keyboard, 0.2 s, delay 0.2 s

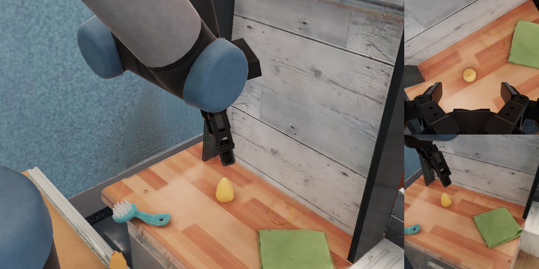R 33 420 629, 23 97 5, 18 1 -98, 85. Camera 538, 0 54 84, 100 0 0

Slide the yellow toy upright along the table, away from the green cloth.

> r1
